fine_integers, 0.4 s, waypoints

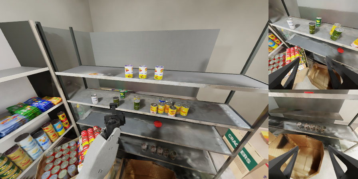R 438 -260 -422, 93 -1 -37, -1 -100 2, 89. L 622 192 132, 87 14 -47, 17 -99 1, 76. Base. Camera 148 62 582, 89 1 -46, 1 -100 0
43816,-25978,-42224,25874,63,17505,8940,62227,19158,13200,-26218,-2349,-15734,7563,0,0,0

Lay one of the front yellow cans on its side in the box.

43833,-25976,-42202,25880,61,17488,8932,62225,19155,13205,-26218,-2349,-15736,7563,735,113,-402
